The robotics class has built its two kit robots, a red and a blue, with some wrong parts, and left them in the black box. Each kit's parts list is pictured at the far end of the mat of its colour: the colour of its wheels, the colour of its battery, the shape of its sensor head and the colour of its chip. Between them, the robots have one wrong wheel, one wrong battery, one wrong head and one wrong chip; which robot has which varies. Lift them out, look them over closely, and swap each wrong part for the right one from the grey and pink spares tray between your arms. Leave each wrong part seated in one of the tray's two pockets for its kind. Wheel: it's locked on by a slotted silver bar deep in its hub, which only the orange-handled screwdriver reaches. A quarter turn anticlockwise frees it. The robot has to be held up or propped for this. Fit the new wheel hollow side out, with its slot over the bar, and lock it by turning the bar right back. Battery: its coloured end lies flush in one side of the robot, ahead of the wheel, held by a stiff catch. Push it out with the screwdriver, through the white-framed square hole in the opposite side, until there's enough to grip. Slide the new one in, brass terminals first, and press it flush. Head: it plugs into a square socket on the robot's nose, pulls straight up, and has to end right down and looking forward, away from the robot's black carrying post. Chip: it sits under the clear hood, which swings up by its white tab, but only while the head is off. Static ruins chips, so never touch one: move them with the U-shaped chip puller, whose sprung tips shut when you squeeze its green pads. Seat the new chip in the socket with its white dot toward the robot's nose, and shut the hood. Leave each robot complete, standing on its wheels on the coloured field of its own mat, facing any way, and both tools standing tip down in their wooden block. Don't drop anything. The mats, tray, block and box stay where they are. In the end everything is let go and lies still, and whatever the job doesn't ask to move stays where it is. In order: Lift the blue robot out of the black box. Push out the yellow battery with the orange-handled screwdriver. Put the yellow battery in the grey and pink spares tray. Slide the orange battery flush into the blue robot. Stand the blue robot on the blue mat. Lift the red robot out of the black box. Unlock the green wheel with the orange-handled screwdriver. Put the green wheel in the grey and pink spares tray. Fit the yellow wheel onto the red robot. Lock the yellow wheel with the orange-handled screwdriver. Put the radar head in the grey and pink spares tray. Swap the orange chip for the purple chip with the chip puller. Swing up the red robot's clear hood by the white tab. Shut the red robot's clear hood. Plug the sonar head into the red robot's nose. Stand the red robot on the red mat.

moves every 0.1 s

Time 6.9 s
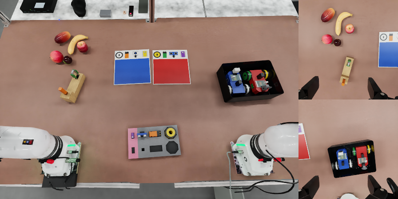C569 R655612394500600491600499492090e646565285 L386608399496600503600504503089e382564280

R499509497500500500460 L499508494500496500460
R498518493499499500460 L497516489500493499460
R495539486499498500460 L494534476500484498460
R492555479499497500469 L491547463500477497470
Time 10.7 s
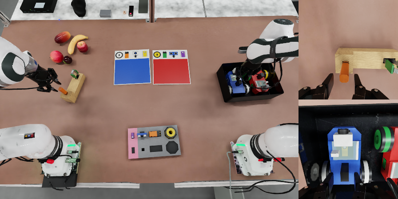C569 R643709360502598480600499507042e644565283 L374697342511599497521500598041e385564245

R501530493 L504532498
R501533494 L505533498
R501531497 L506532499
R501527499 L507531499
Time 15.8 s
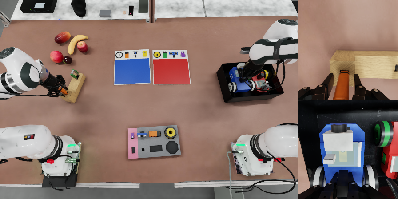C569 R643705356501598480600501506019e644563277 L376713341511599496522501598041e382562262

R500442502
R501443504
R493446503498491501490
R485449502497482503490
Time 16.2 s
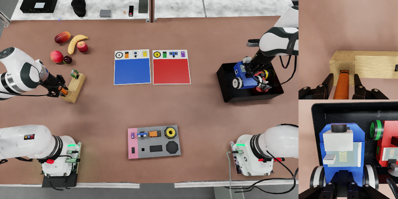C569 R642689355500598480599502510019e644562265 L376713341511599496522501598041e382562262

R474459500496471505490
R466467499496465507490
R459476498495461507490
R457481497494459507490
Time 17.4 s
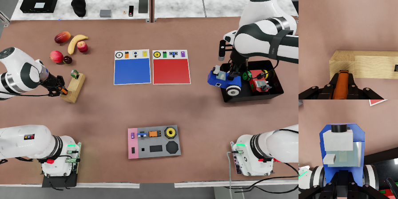C569 R609677345511595472528524593019e642562262 L376713341511599497522501598020e382562262

R455502504487458498490 L499497500
R456501505488458496490 L499492500
R457501506488457494490 L499483500
R456502506489457493490 L499475500
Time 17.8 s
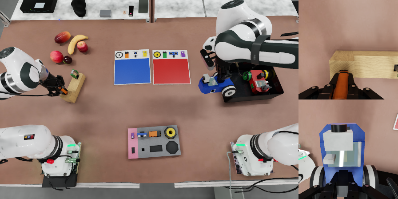C569 R595676341524593471482533593019e637563270 L376712341510599497522501598020e382562260

R455502506489457492490 L500467499
R455502506489457492490 L499461500
R454502506490458490490 L498459500
R454502506490458490490 L498459500
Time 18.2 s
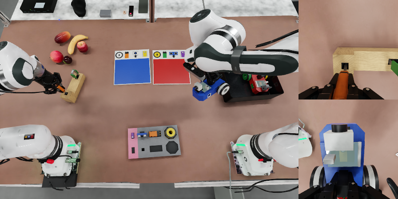C569 R582676338540589479447542574019e631564276 L376703341510599497522501598020e384563250

R453503506492458489490 L498460500e514507465
R452503505492458488490 L498461500e514508469
R452503505494458487490 L498462500
R452503505494458487490 L499462500
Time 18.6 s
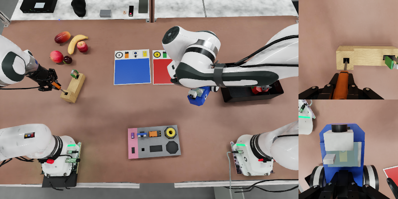C569 R570676336553585495424550543019e624567281 L376693341510599497522501598020e387565241

R451504505496458487490 L503456501499504499490
R450504505497458486490 L506451501499509499490
R450504504498458486490 L518441502499524498490
R449503503499458486490 L531435504500539497490
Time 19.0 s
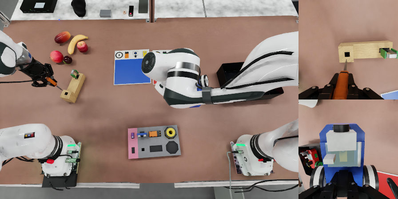C569 R557676334558580518419558507019e617569282 L378681341509599495533501594020e388567234

R448503503501459486490 L545436506500549495490
R448503503502459486490 L554441507500554494490
R447503503504459487490 L564458508500556493490
R446503503505458487490 L571472508499557492490
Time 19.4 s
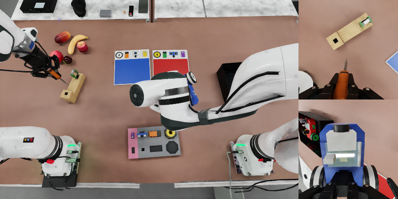C569 R544675331553573543429566475019e612571282 L394665343509599493575498566020e383568231

R444504502506458489490 L579486509498558491490
R445506501506457489490 L585495511497558490490
R448509500507457490490 L589499513496558489490
R450510499508457490490 L592500515495557487490
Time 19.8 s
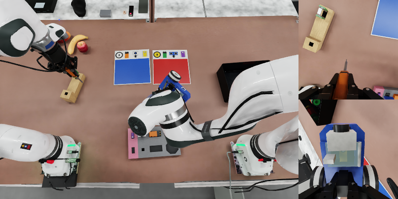C569 R531675330538567564448572455019e610571280 L413662343508599490598494521020e378566236

R454515499509457492490 L593500517495556486490
R458517499510457492490 L594500518495556486490
R465524499511456494490 L595501519496556486490
R471528499512456495490 L596501518496556485490
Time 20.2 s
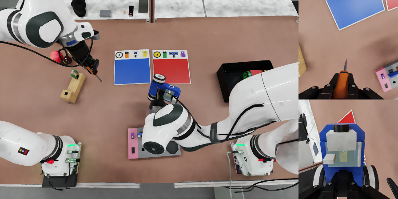C569 R519681329511560579474578444019e610571279 L437662345509598484593485465020e379562252

R476532498512456497490 L597501518496556484490
R480534499512457499490 L598501517496555484490
R481534499511458501490 L597501516496555483490
R480535497510459503490 L597502515495555483490
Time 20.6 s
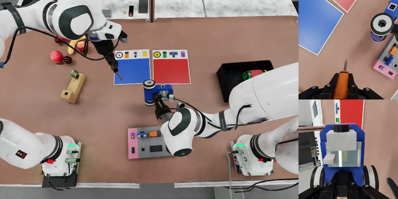C569 R512694328471550581506586449019e610572281 L466662349510597479552477418020e389563271

R479534495509461503490 L594505514494555482490
R477534493507464504490 L592509513494554482490
R478530492505472503490 L581517512494548484490
R478526492502478503490 L571524510494543485490
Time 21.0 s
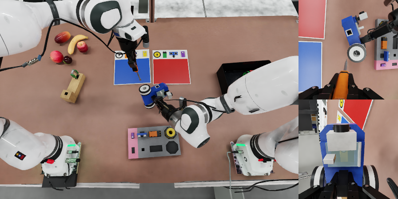C569 R510701328445544572520590461019e610573285 L488664352511596474506473404020e399567285

R480518492501486503490 L554528506494533488490
R481510493499492504490 L540530503495525491490
R483505494499496504490 L526527501496516494490
R483502495499497505490 L518523500497510496490
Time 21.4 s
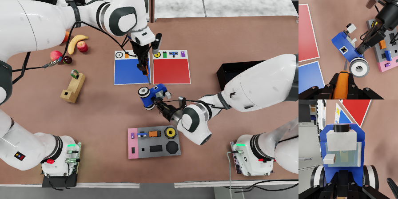C569 R510705328440543567525590464019e608574287 L500672351512594468478471407020e406574296

R483502495499497505490 L512515501498506497490
R483502495499497505490 L509509502499505498490
R485503496499498504490 L507505503499504498490
R488503498499499503490 L506504504499504498490
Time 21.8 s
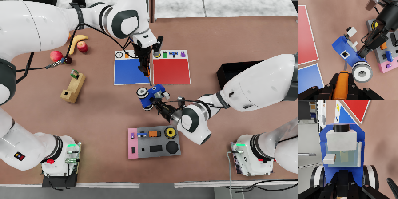C569 R508705327437542565523590464019e608575288 L502675351512594467476471407020e408575297

R491503499 L506504504499504498490
R495503499 L505504504499504498490
L505505504498503498490
L505505503
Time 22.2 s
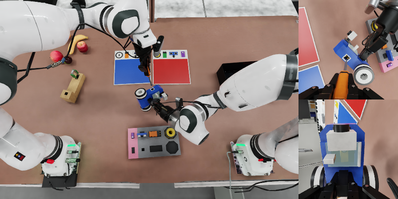C569 R505706326436542565522590463019e606576289 L502675351512594467473471408020e408575297

R502498501 L503504502
R502497501 L502501501
R502497501
R502497500 L499497498
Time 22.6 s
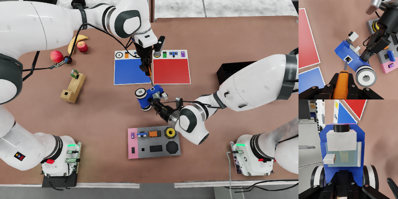C569 R505707327436542565522590463019e606576289 L504677352512593466472470409020e409577300

R501497500 L498496497
R501497500 L498497497
R501497500 L498498497
R501497500 L498498498
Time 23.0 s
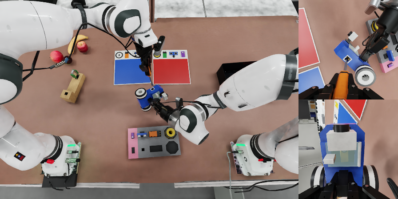C569 R505707327436542565522590463019e606576289 L503676352512593466472470409020e409577300

R501497500 L499498498
R501497500 L499498498
R501497500 L499498498
R501497500 L499498498
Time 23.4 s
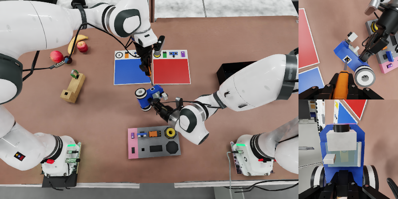C569 R505706327436542565521590463019e606576289 L504676352512593465473469409020e409577300

R501497499 L498499498
R502498499 L498499499
R502499499 L498501499
R502500499 L498501499
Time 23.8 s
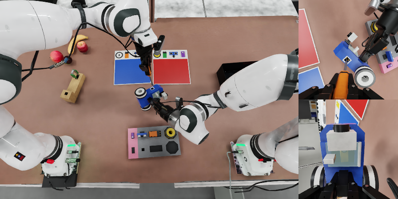C569 R505705327436541565521591464019e606576289 L503676352513593465473470409020e409576299

R503501498 L498502499
R503501498 L499501499
R503501499
R502500499
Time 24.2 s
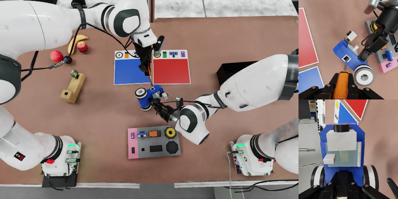C569 R505706327436542565522590463019e606576289 L503676351512593465473469409020e409576299

hold
hold
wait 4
L502505499
L502510497
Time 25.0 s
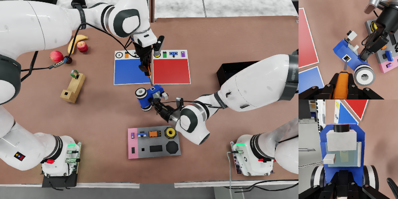C569 R505706326436541565522591463019e606576288 L503676351512593465473469409020e409576299

L503513495
L504515494
L504513494
L505510495
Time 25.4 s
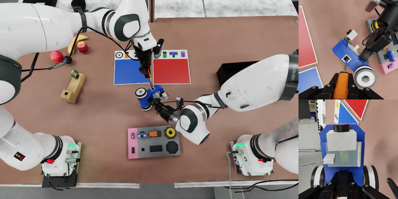C569 R505706326436541565522591463019e606576288 L503680350512593465473470409020e409576299

L505508496
L506507497
L506508497
L506508497
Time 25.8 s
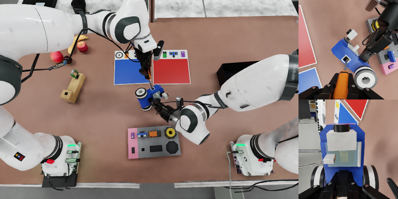C569 R505706326436541565522591463019e606576288 L503681349512593466473470409020e409576299

L506507497
L506506498
L506504499
L506503499
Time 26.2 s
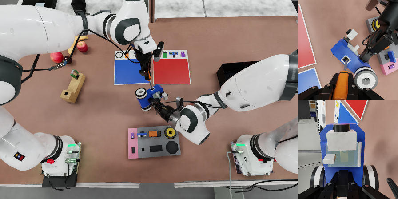C569 R505706326436541565522591463019e606576288 L503682349512593466473470409020e409576299

L506503499
L506503499
L506503499
L505503500
L504503501
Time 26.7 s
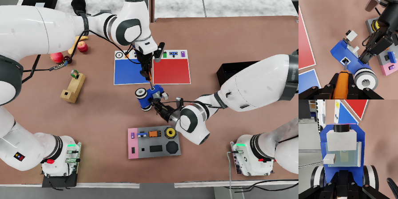C569 R505706326436541565522591463019e606576288 L504683348512593466472470409020e409576299

L502501502
L502500502
L501498503
L501498502
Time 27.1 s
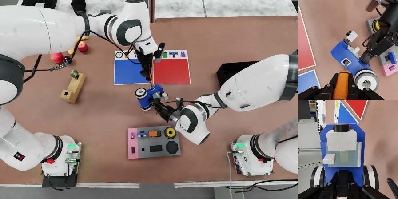C569 R505706326436541565522591463019e606576288 L504683349513593465472470409020e410577299

L500498501
hold
hold
hold
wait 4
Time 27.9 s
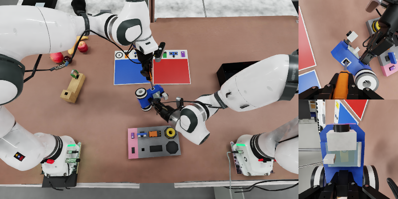C569 R505706326436541565522590463019e606576288 L505683349513593465472470409020e410577299

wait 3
L500503499
L501506498
L501509497
L502511497
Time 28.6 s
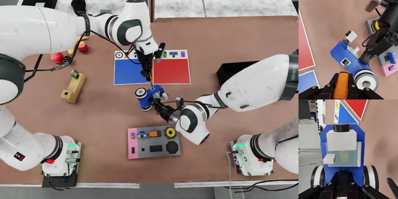C569 R505706326436542565522590463019e606576288 L505684348512593464472469409020e410577300

L502513497
L502513496
L502514496
L502515496
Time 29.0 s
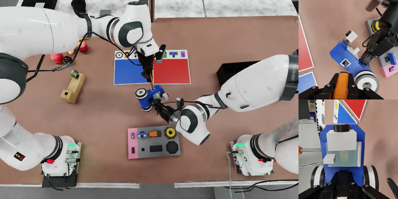C569 R506706326436542565522590463019e606576288 L505685347512592464472468409020e411578301

R498499502 L501516495
R497498502 L501518494
R497498502 L500518494
R497498502 L500516494
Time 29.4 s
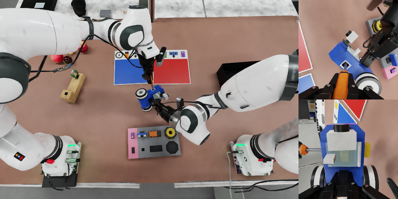C569 R506706326436542565522590463019e606576288 L506689346512592463472468409020e411579301

R498498502 L500513495
R498499502 L499509496
R499500501 L499507497
R499500501 L499506498
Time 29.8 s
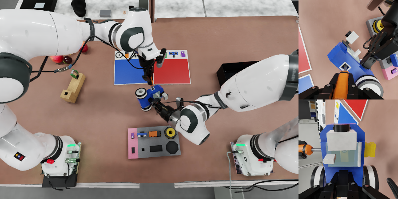C569 R506706326436541565521590463019e606576288 L506690346512592463472468410020e412579302

L499505498
L499505498
L498505498
L498503498
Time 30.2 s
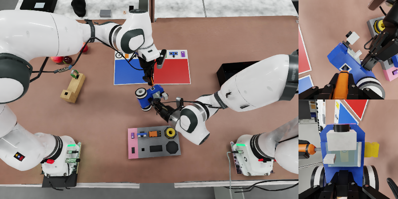C569 R505705326436541565521591463019e606576288 L507692345513592464472469409020e412579302

L497500499
L496498500
L496497501
L496497501
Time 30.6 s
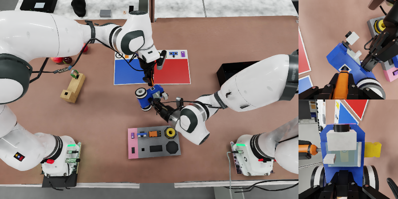C569 R505705327436541565521591463019e606576288 L507692345513593465472469409020e412579301

L497497502
L497498502
R500502499 L498499501
R500502499
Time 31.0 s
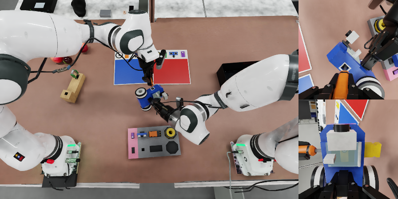C569 R505705327436541565521591463019e606576288 L506692345513593465473470409020e411578301

R500502499
R500502499
R500502499
R500502499
R500502499 L500498502
R500502499 L500495502
R500502499 L499492503
R500502499 L499490504
L499488504
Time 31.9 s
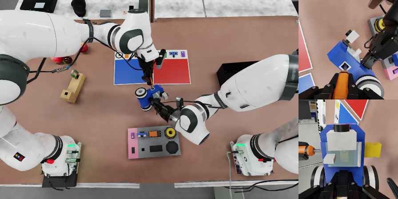C569 R505705327436541565521591463019e606576288 L506691346513593466473470408020e411578300

L499488505
L499488505
L499488506
L499488506
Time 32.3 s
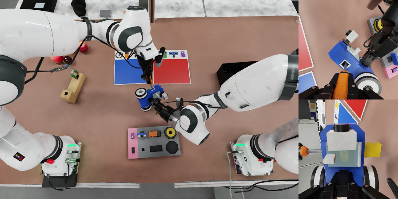C569 R505706326436542565522590463019e606576289 L505688346513593466473471408020e410577299

L499488506
L498486507
L498484508
L497479510
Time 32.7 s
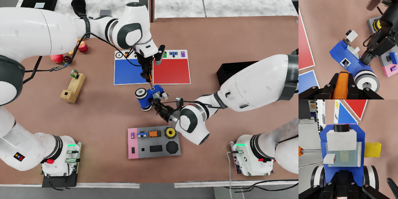C569 R505706326436542565522590463019e606576289 L504685348512593466473471408020e410576299

L496475512
L494468515
L493462517
L493465516
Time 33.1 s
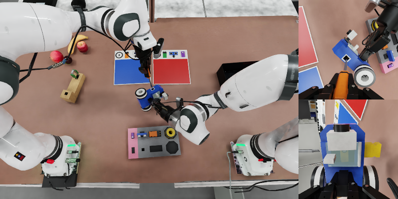C569 R505706326436542565522590463019e606576289 L503678350512593466473470408020e408575298

L495471514
L492475508499495502490
L488476504499490504490
R500500502496504498490 L473468500498477508490
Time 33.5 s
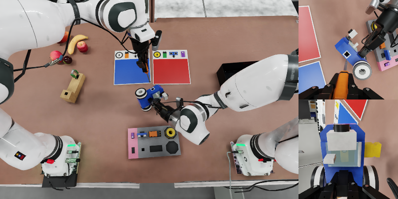C569 R505706326436542565522590463019e606576289 L500669353512594467480470407020e406573296

R501501504492509496490 L458459498498467511490
R502502508484519493490 L439459494498457513490
R502501510478526492490 L425462490498451514490
R501499510474529492490 L414475485498448514490
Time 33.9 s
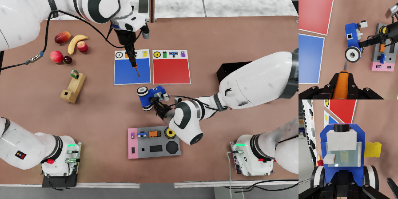C569 R507708328449553568521584449019e606576289 L486659355511595471519470407020e399568288

R499497510472530493490 L409487481498447513490
R500498511471531496490 L407496479497446512490
R500500511470531498490 L408501480498446510490
R500503510469531501490 L410502482499445509490
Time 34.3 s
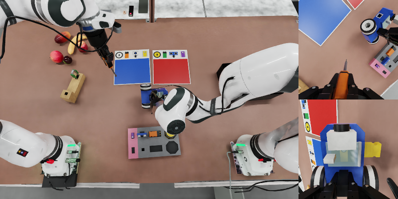C569 R508707332478577560502562421019e607576290 L454655351509597476574477437020e386562267

R499505508469531503490 L412501484500445508490
R497508507468531506490 L413501485500444508490
R495509506468532509490 L413500486501444509490
R494510505469532512490 L412500488501445509490
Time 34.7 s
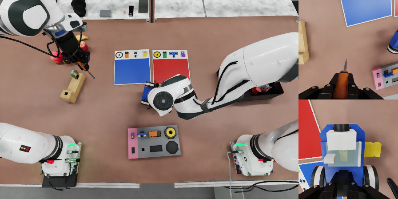C569 R509707335490590543476539411019e609577294 L430656347512597480597485482020e380563251

R493509505469532513490 L411500489501446510490
R492514504473529513490 L410500489501446509490
R492517502476526513490 L410501489501445509490
R491524499482518510490 L419515490501445508490
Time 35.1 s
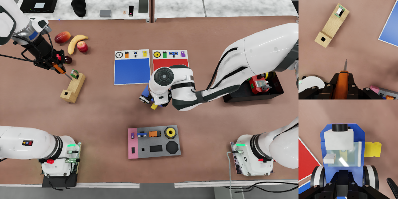C569 R510711339489597521446511417019e611580302 L399657344511598487589496545020e381566236

R490529495487513508490 L429529491501444507490
R490528492491509506490 L445549494501446506490
R489524492493507504490 L456563495501448505490
R489518494495506504490 L468562497501456505490
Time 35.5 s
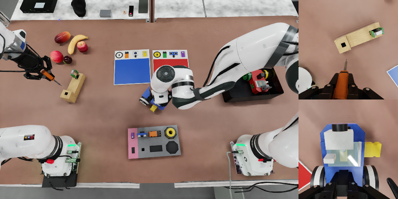C569 R510718338487598514441504419019e610583307 L381671341511599493553500585020e386568231

R489514497497505503490 L477556498501463504490
R489509498498505503490 L487545501501473502490
R490505497498505503490 L493538505500481500490
R490503496498505503490 L497531507500488499490
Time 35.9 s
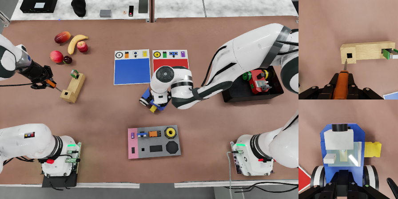C569 R510721339487598513441503419019e609585308 L376684339509600497529501596020e389568232

R491502496499505503490 L499527508500493499490
R491502496499505503490 L501518509500496499490
R492502496498504503490 L502510509500497499490
R493502497498503502490 L502504509
